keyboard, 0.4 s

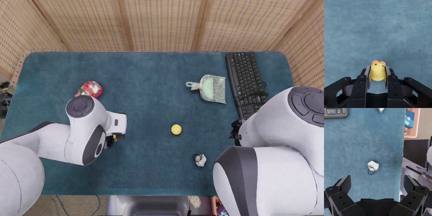R 212 564 77, 2 100 -6, 1 -6 -100, 85. L -205 773 171, 0 100 -2, 1 -2 -100, 21. Camera 847, 0 93 36, 100 0 0

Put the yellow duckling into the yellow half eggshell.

L> x21
